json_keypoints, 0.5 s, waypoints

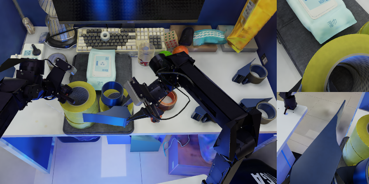R 283 -66 219, -26 84 -48, 95 30 1, 41. L 434 123 170, 43 -44 -79, -71 -71 1, 28. Camera -14 -3 858, 49 -15 -86, -20 -98 6
{"right": {"points": [314.1, -166.2, 276.6, 254.1, -74.7, 218.8, 312.0, -56.6, 219.2]}, "left": {"points": [382.1, 175.6, 264.8, 416.6, 105.7, 170.5, 450.6, 139.6, 170.0]}}

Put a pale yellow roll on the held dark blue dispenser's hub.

{"right": {"points": [314.1, -166.3, 276.6, 273.5, -68.6, 219.0, 292.6, -62.6, 219.1]}, "left": {"points": [382.6, 176.1, 302.3, 426.6, 116.7, 207.3, 440.7, 130.9, 207.1]}}
